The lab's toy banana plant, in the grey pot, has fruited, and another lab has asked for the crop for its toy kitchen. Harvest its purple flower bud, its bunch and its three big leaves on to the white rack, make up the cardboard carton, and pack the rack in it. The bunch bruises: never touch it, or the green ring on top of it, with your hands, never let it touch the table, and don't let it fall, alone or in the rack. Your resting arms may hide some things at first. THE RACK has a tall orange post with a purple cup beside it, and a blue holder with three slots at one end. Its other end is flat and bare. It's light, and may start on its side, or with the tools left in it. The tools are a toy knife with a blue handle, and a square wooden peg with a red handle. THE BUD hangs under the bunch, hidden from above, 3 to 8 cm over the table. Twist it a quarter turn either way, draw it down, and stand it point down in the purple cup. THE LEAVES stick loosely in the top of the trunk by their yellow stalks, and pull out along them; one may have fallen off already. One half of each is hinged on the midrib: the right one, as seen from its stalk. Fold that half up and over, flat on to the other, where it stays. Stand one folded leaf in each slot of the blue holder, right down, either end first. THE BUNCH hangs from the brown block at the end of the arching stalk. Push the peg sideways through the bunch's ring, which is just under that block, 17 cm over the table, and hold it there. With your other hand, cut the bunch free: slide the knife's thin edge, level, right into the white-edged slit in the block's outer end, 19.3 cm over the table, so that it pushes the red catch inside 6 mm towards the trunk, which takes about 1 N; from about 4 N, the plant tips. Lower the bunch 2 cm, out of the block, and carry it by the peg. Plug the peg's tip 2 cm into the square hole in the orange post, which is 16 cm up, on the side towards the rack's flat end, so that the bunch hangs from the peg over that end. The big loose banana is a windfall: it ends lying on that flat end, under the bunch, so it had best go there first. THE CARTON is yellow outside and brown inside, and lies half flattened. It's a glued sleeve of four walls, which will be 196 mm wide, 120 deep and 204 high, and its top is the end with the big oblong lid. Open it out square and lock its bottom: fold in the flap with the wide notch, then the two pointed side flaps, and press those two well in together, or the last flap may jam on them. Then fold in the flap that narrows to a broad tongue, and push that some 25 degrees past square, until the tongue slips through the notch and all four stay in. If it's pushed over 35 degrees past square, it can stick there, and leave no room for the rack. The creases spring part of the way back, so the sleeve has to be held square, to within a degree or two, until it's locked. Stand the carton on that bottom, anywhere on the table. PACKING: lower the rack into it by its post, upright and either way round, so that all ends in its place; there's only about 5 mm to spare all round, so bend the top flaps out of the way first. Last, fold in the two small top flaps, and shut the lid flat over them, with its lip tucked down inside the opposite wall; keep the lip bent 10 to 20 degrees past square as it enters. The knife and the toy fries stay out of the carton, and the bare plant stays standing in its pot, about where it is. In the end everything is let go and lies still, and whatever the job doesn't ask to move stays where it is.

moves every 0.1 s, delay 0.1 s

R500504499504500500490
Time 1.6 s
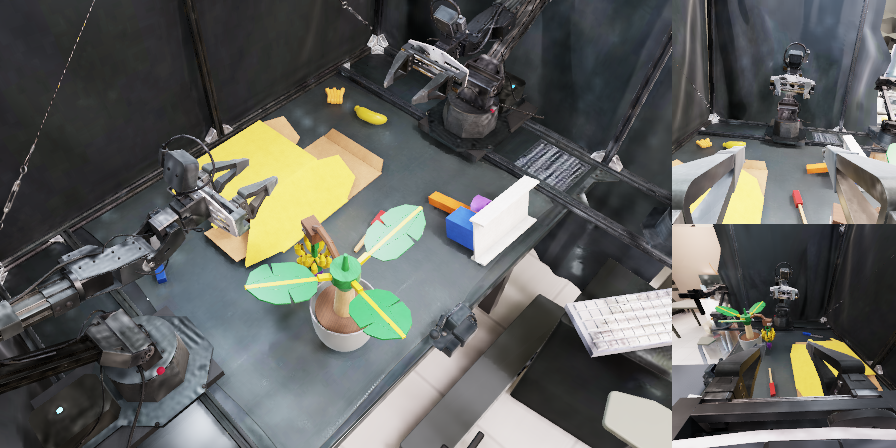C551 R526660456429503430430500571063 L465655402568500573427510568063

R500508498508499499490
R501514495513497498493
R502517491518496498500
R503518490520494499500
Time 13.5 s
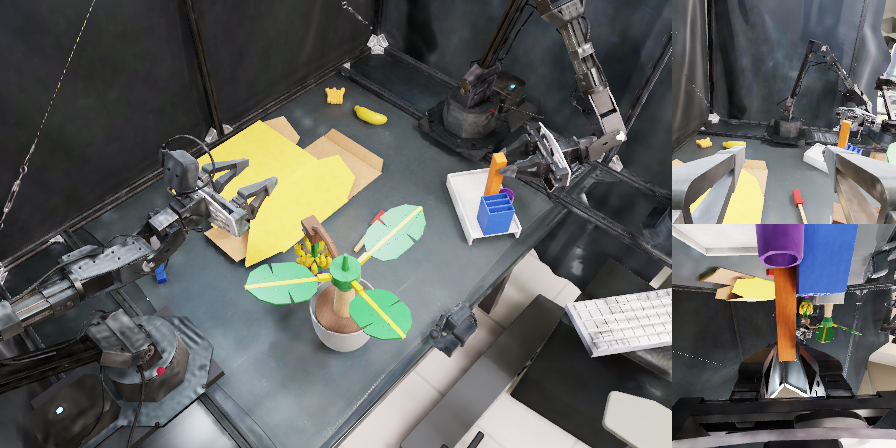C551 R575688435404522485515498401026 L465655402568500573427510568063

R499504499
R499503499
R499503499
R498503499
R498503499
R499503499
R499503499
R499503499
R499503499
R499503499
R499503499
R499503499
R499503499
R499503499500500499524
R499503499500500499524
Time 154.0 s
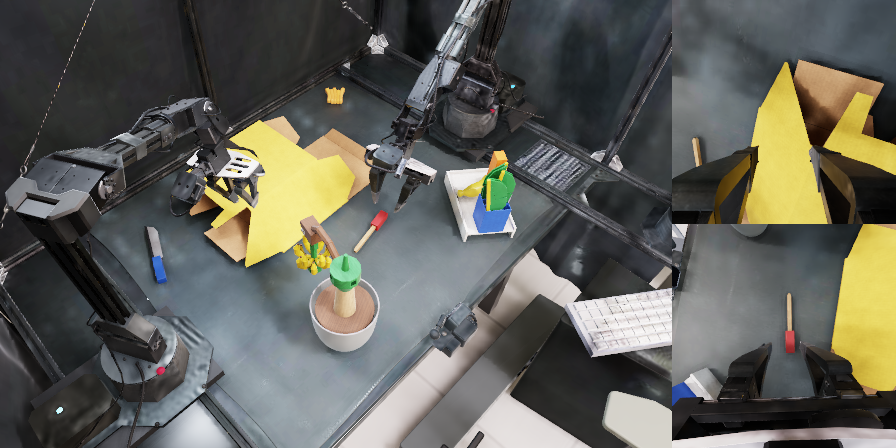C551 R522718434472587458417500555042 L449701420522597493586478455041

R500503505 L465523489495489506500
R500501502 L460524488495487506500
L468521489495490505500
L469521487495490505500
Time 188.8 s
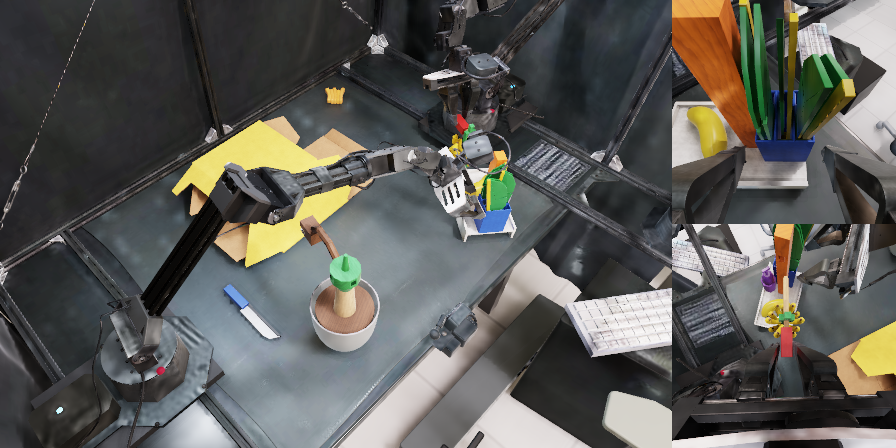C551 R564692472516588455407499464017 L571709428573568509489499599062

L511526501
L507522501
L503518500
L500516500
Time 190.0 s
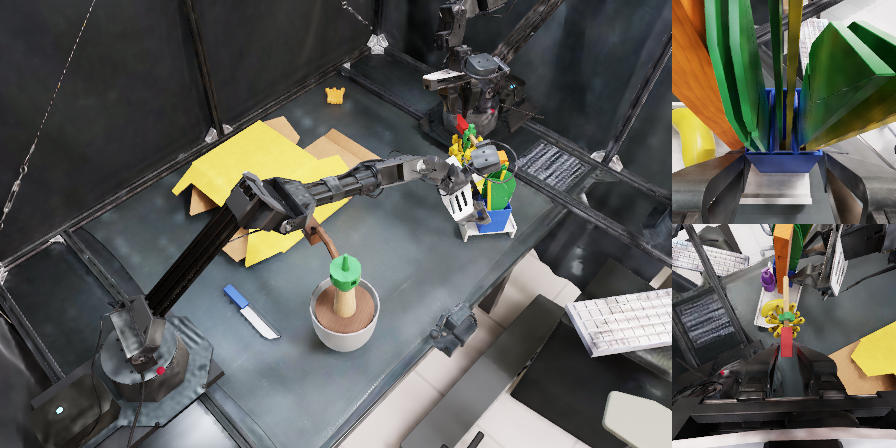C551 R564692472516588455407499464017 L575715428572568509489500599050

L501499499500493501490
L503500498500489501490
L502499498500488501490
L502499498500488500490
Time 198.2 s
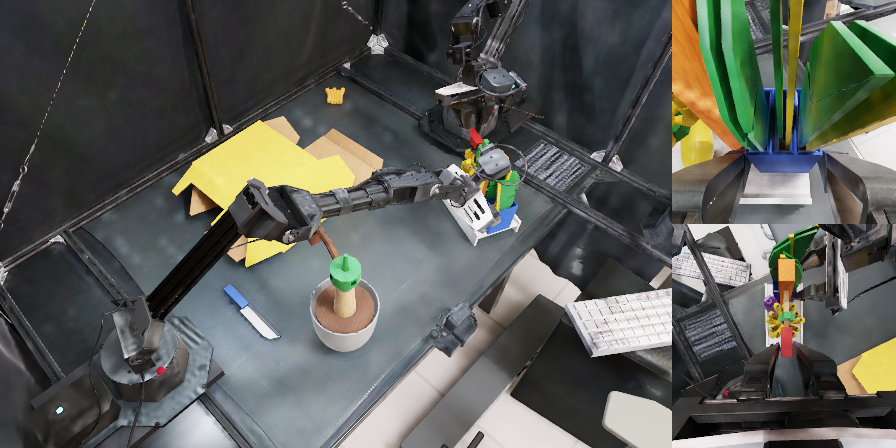C551 R569692460517589457407501464017 L578715428568568528463499593050

L500502501
R500499500499500500518 L500502501499500500514
R501500500499500500518 L500502501499500500514
R500500500500500500515 L500502501500500500512
R500501502 L503492504502500497500
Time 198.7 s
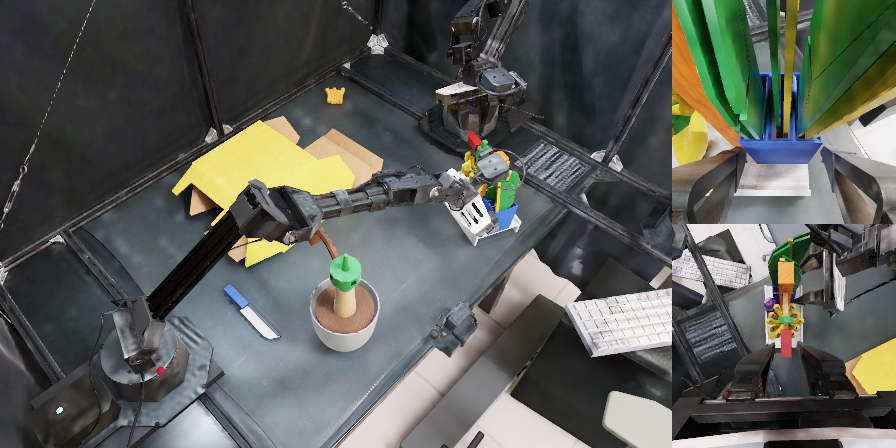C551 R569691459517588456407500464033 L576718427566571526463500593061

R500502502 L503491504502500497500
L502491504
L501493503
L501494502
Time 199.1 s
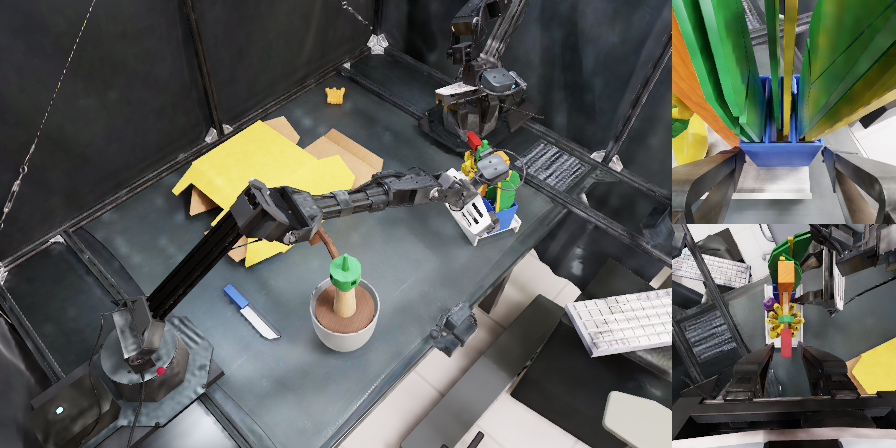C551 R569692459517589457407500464034 L577717427567570526463500593062

L501494502
L501494502
L501495502
L501495502
L500495503
L500497502
L501495502
L501495501
L500498501
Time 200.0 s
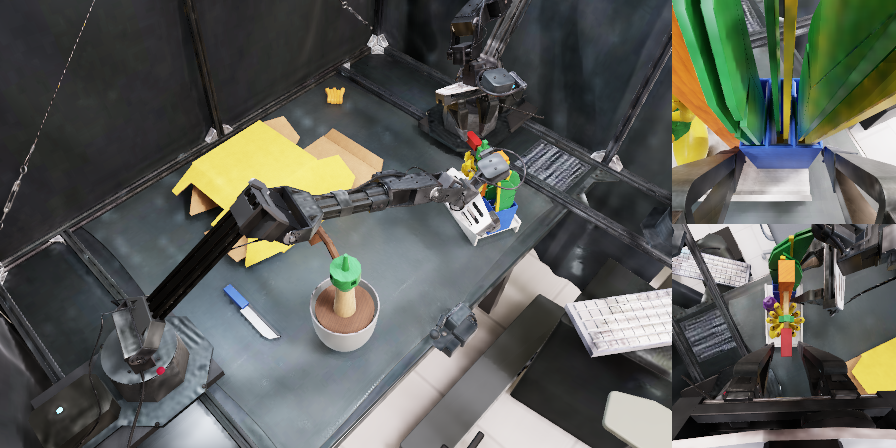C551 R569692459517589457407500464034 L577717427567569527463500593062

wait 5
L499498501
hold
hold
hold
hold
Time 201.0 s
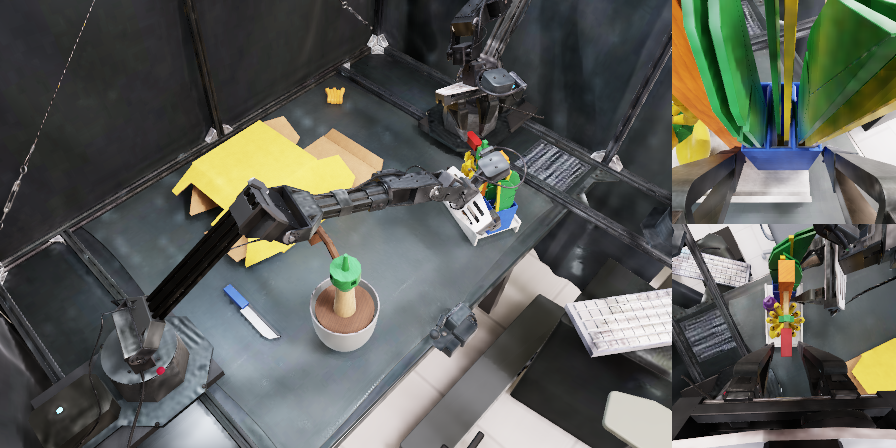C551 R569692459517589457407500464034 L577716428567569527463500593062

hold
R497491508 L493495497
R494484515 L487487495
R487478517500503502500 L478484496499500501500
R483478516500505503500 L472484498498500502500
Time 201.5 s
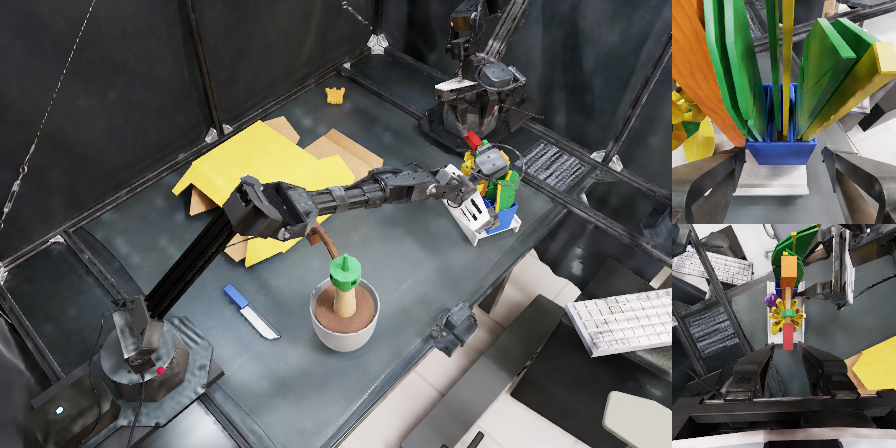C551 R568689463518589458407502464034 L575712426568569527463500593062

R476483509501507505514 L465489506497499504460
R471488504501510508514 L460494511496499505460
R469491500501511509509 L457497513496499506460
R476493499501509507500 L468501510496499505470
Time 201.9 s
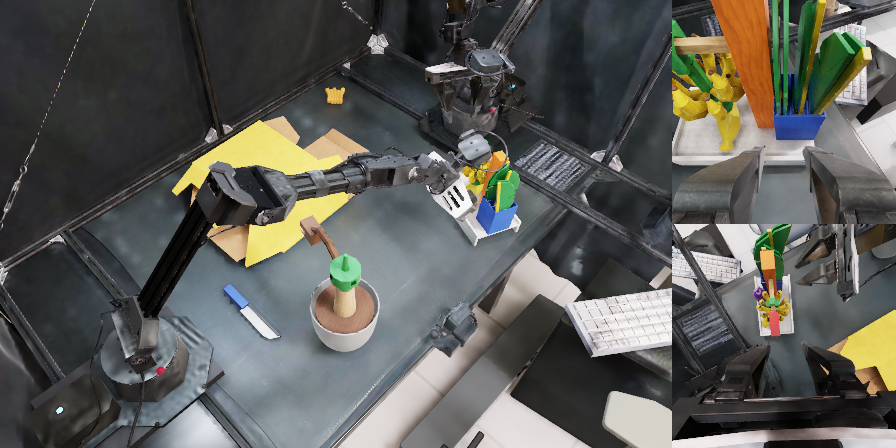C551 R561684465509590458404496472047 L564706428566571526463501593024

R474493500501509506500 L468501507496499504483
R471493500501511507500 L465502505495500505500
R466491500500513508500 L459500505495500505500
R474493500500510507500 L468502505496500504500
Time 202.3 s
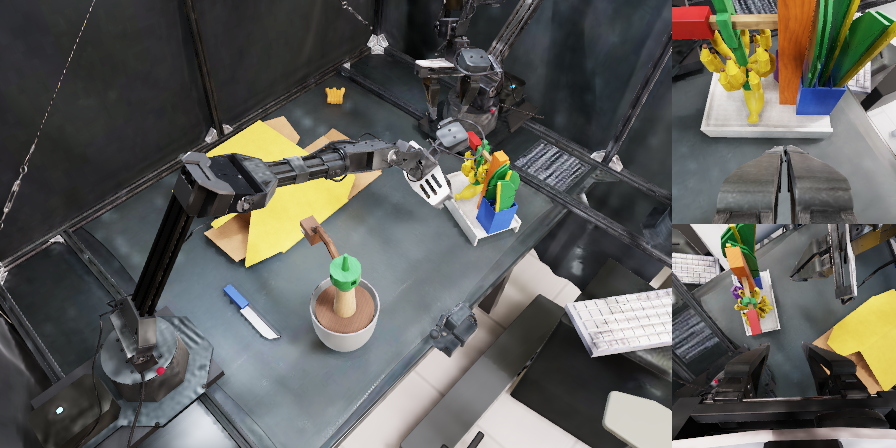C551 R552682465497591459402490484048 L553703431563574523463503593000

R473492501500510507500 L466502506496500503500
R470490502499512508500 L464503503495500503500
R466489502499513508500 L459501503495500503500
R473491502499510507500 L467503504496500503500
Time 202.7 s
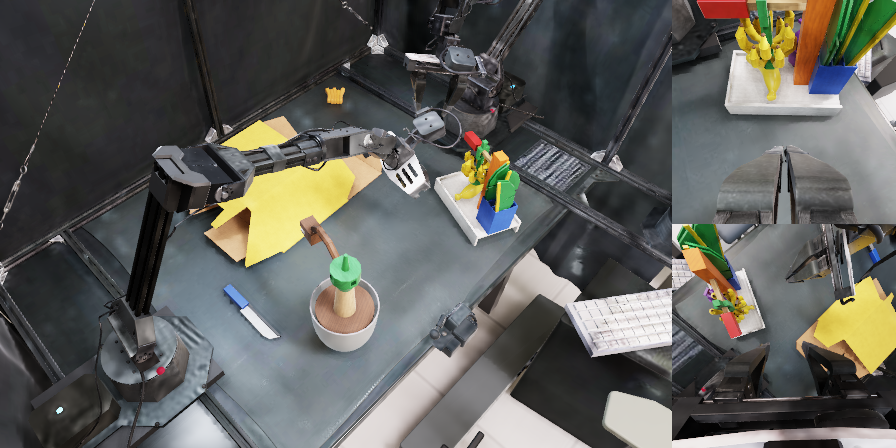C551 R544681465485591460402482496048 L541700434561576521463504593000

R473491503499510507500 L467503502495500503500
R470490504499511508500 L464503500495500502500
R465488504498514508500 L459502501495500501500
R473490504498511507500 L467504502496499501500
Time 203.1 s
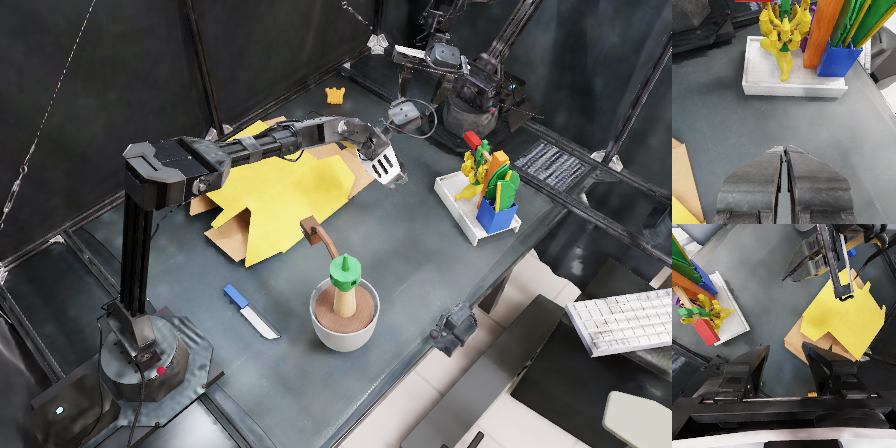C551 R535678466474589462403475508048 L529696435561577519463507593000

R472489505498510507500 L467505501495499501500
R470488506498511508500 L465504499496499501500
R465487507497513508500 L461502499496500500500
R473489506498510507500 L468505501496499500500
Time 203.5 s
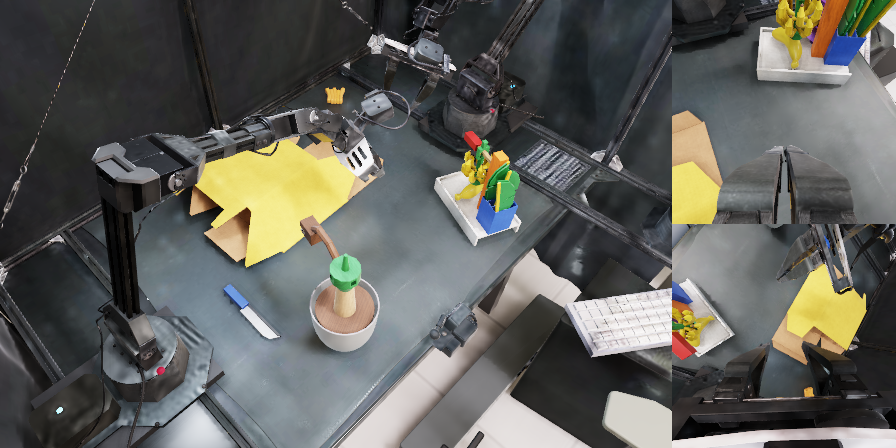C551 R526676467464586464407469521048 L518693436562577518462508592000

R473488507498511508500 L467506501496498500500
R470486507497512508500 L466505500496498499500
R466486509497513509500 L461503500497498498500
R472487509497510508500 L468505502497498499500
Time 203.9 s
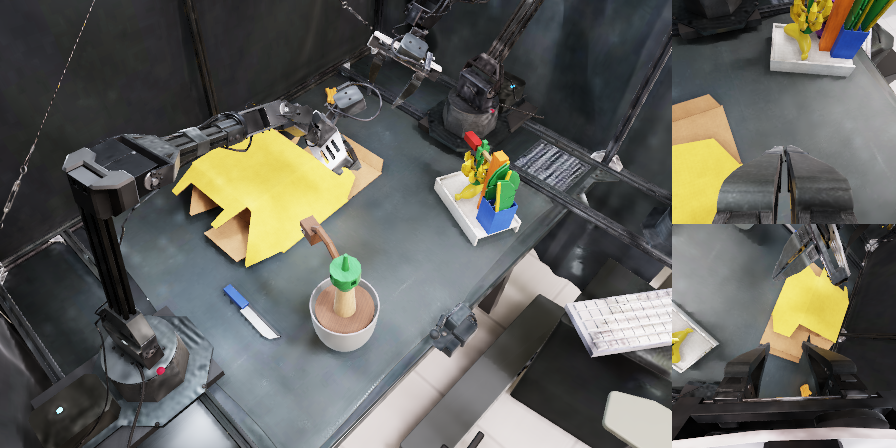C551 R517674469454583468413464533048 L506689438563575520460509591000

R473488510497510508500 L469506501497497498500
R470486511497511508500 L467506499497497498500
R466485513496513509500 L461504501498496497500
R473487511497510508500 L468507502497497498500
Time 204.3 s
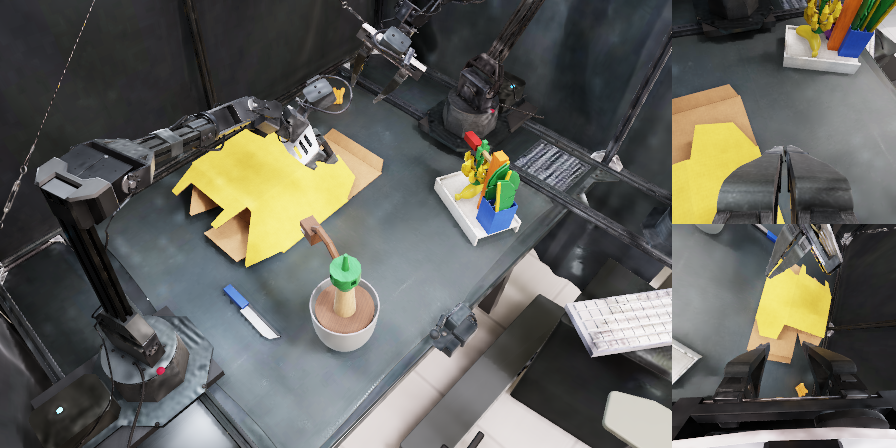C551 R508672471444578472420459545048 L494686439565572523458509590000

R473487513497510508500 L470507502497496498500
R470486514496510509500 L468507501498496497500
R466485517496512510500 L463505502499495497500
R473486514497510508500 L469507503498495498500
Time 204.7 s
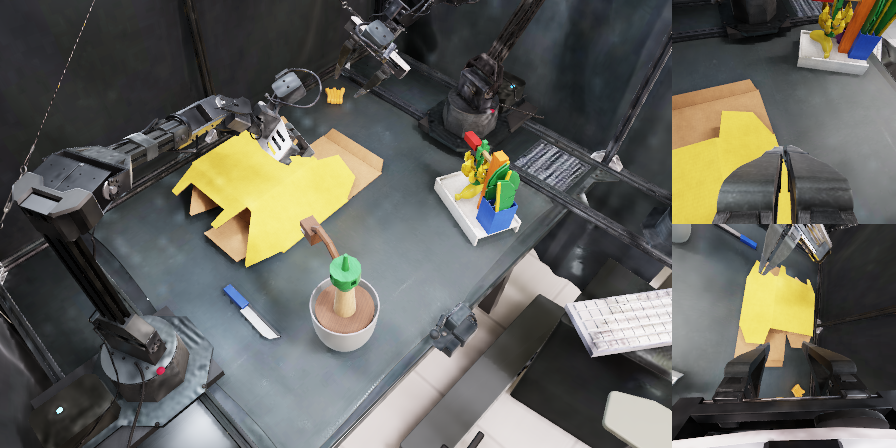C551 R499670475436573476429455555048 L482682441567568529454508588000

R474486515496509508500 L470507502499494497500
R472485517495510509500 L468507501500494497500
R467485521495512511500 L462506503500493497500
R474486517496510509500 L469508503498494497500
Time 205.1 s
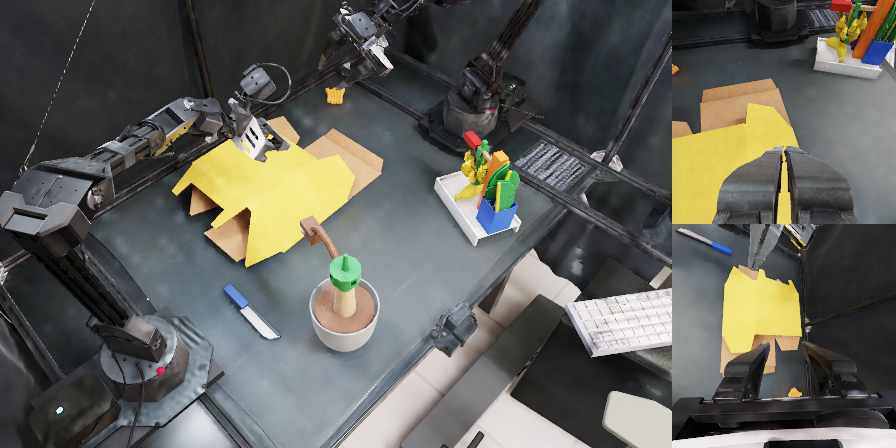C551 R490668479428567481440454565048 L471679443567564538447505585000

R474487518497509509500 L471508502499494497500
R471486521496509510500 L469507501500493497500
R467486525495511511500 L462505502501491497500
R475486521496509509500 L470508502499493497500
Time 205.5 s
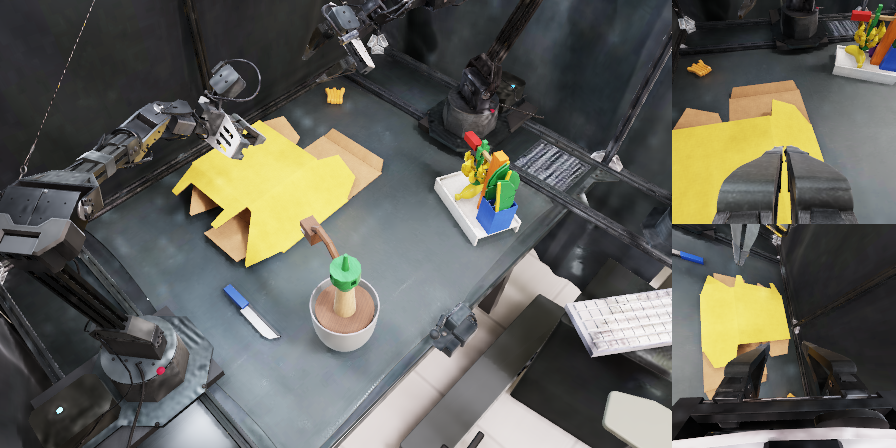C551 R481666485421560486451452573048 L459676444565559547440502580000

R481488518497506508500 L470509502499493497500
R483488516497505508500 L469508500500492497500
R483488519497506508500 L462506501501490497500
R487490515498505506500 L470509502500492497500
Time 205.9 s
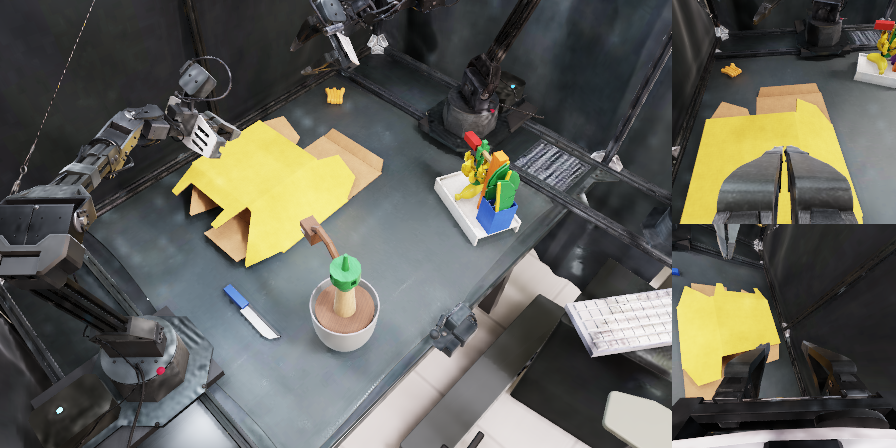C551 R474665491416554490461452579048 L447672445561555557432498574000

R483489518497506507500 L485512501497496497500
R478489523496507509500 L497516500495499498500
R473489530494508511500 L502516500495501498500
R471491534494508511500 L503517500495501498500
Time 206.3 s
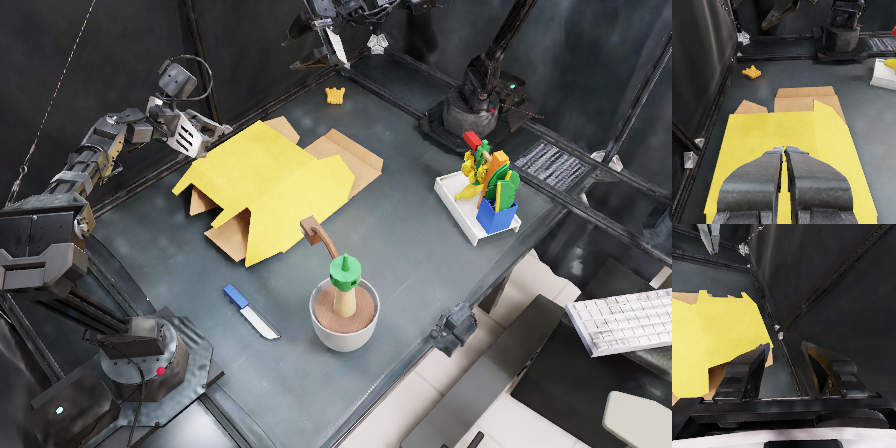C551 R468665496413548494469454583048 L441671445558552563428496569000

R470491535493508512500 L502517501495501498500
R478490525495506510500 L502517500494501498500
R480495525494503509500 L502515500495501499500
R478499526493502509500 L501510501497500499500
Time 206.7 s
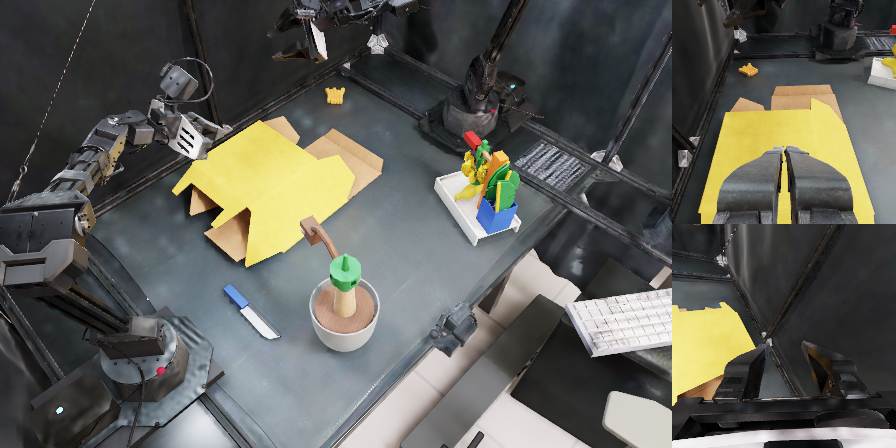C551 R459666506408540498480459589048 L441673445559553561429498570000

R475502533491502510500 L500506501
R483500526494500507500 L500503500
R486503523494497506500
R485509521492495507500
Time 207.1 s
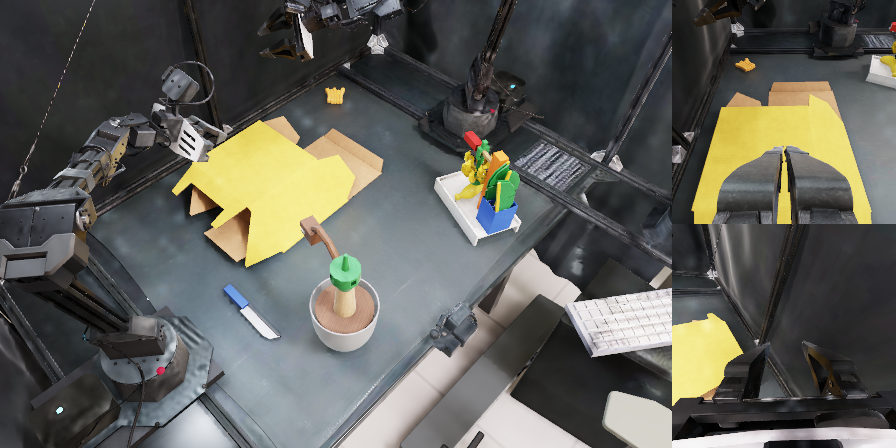C551 R452670515406533497486468594048 L441675445559554560429501570000

R483515526490495507500
R487520523487493505500
R492524515485489502500
R496515508489491502500
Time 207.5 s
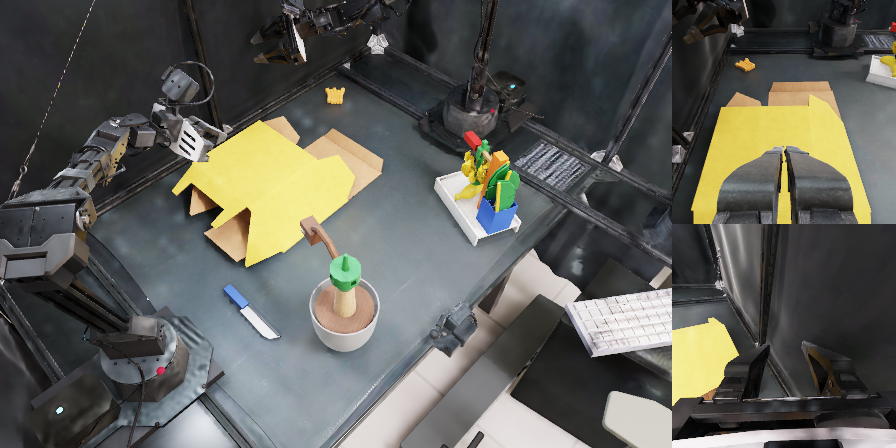C551 R447680521405528486480482596048 L441675445559554560429501570000

R501518503490489499500
R504521498488487498500
R509526494487485495500
R512526494486485494500
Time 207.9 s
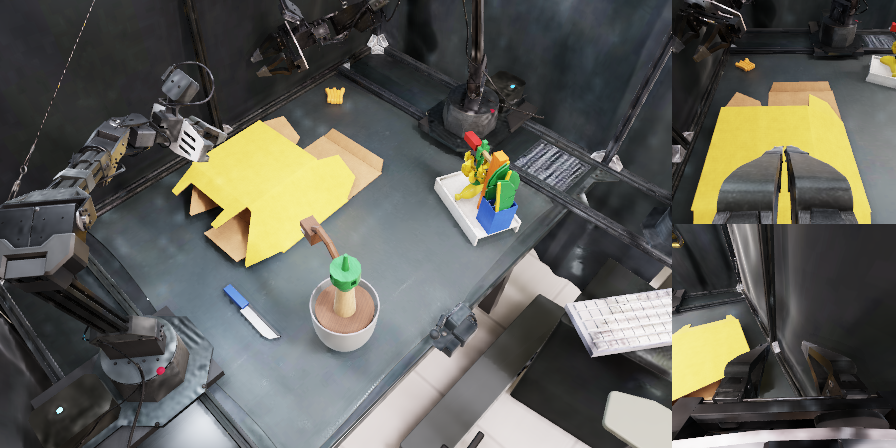C551 R447691521410529468466499594048 L441675445559554560429501570000

R516524489487484493500
R518524488488484492500
R521522487488484491500
R523521487488484490500
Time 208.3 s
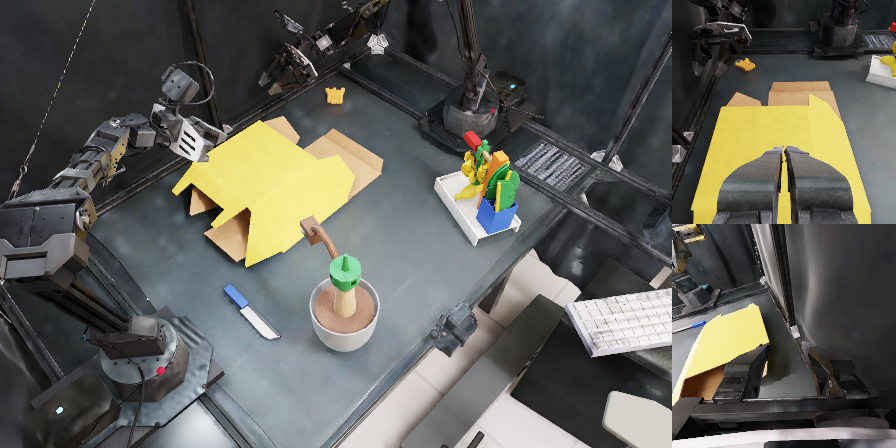C551 R452703516421531447451521585048 L441675445559554560429501570000

R515509492493490494500
R515507494495491495500
R515506494495491495500
R516507494494491494500
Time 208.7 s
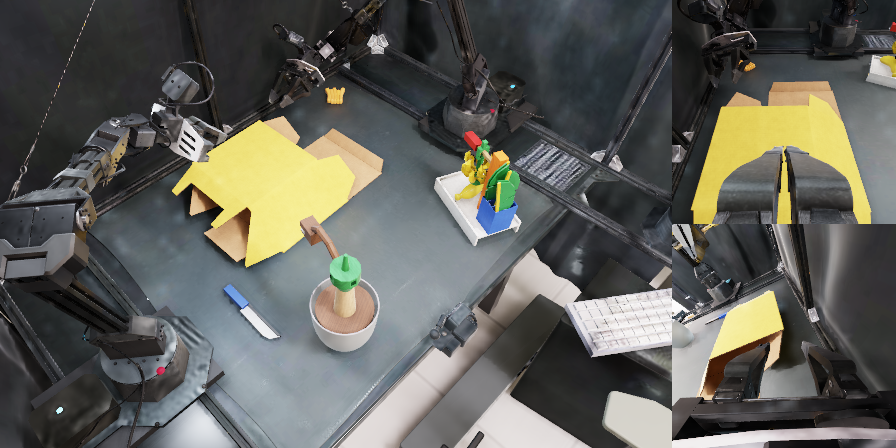C551 R458711512433533433444537574048 L441675445559554560429501570000

R510500498497494497500
R509499499498495498500
R509498499498495499500
R508498499498496498500
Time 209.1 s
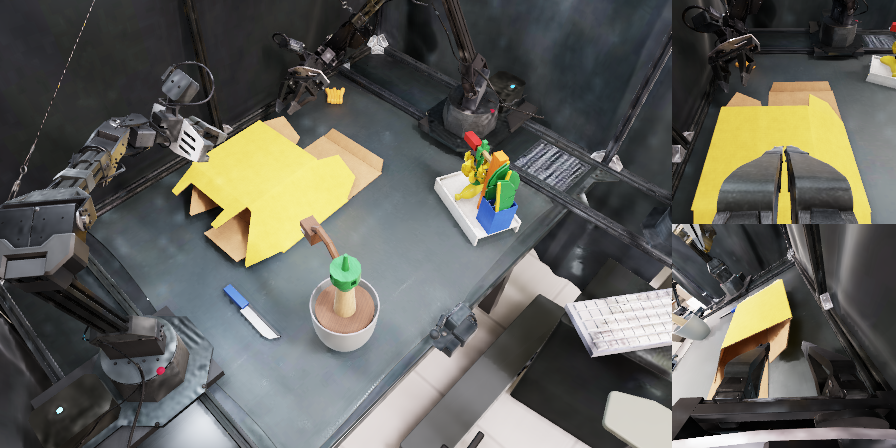C551 R463715509441533426441545567048 L441675445559554560429501570000

R507498501499496499500
R506497500499496499500
R506497501498497499500
R506496501499497500500
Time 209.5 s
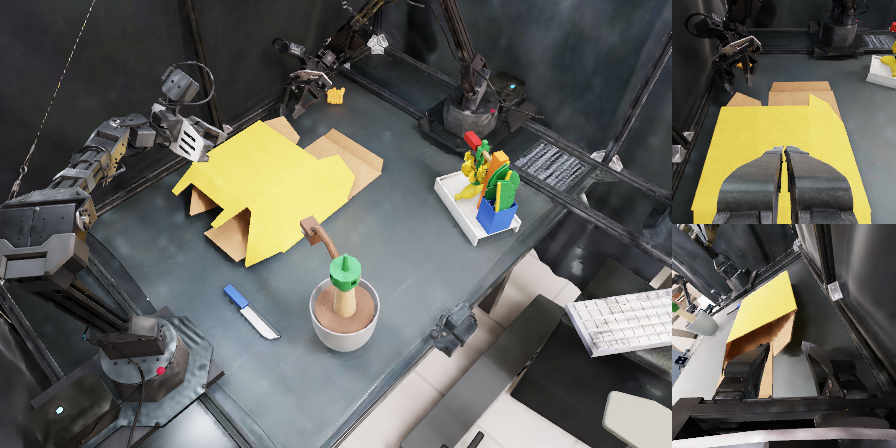C551 R465717508447533422440550562048 L441675445559554560429501570000

R506496501499497500500
R504494502
R501493503
R500491504
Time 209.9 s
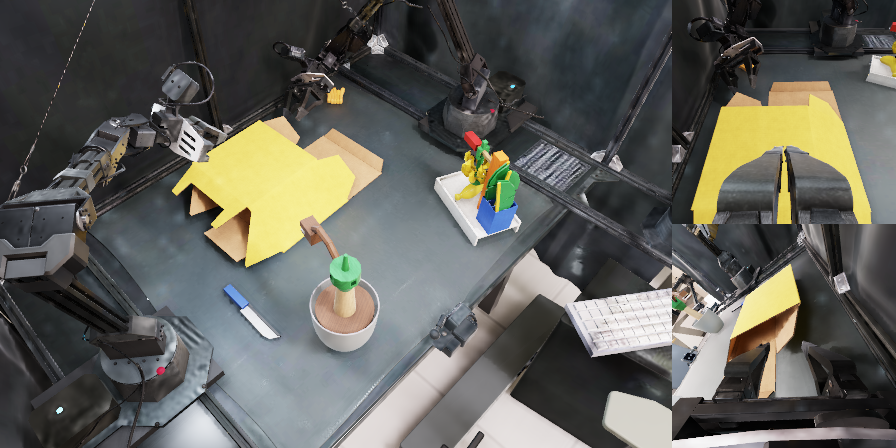C551 R467718507450533420440553560048 L441675445559554560429501570000

R500492504
R499492504
R499491504
R500492504
R499492503
R499493501
